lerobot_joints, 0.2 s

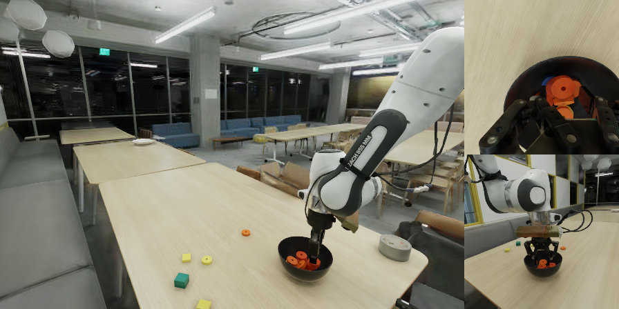R joints -11 11 5 -147 0 159 -22, 451 -49 63, 1 0 -100, -26 97 0, 47. Camera 200 578 550, 69 -69 -24, -71 -71 1
{"j1.pos": -11.3, "j2.pos": 10.7, "j3.pos": 4.6, "j4.pos": -147.1, "j5.pos": -0.2, "j6.pos": 159.5, "j7.pos": -21.9, "grip.pos": 56}

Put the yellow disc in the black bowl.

{"j1.pos": -9.6, "j2.pos": 8.5, "j3.pos": 6.4, "j4.pos": -140.9, "j5.pos": -0.9, "j6.pos": 150.4, "j7.pos": -17.8, "grip.pos": 70}
